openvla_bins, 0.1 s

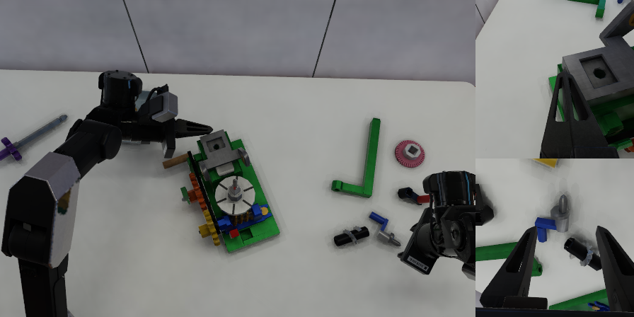R 323 159 820, -5 23 97, -52 83 -22, 53. L -65 -57 862, 96 3 29, 8 93 -36, 0. Camera 894, 0 -38 -93

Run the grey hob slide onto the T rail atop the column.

128 128 128 128 128 128 142 128 128 128 128 128 128 0
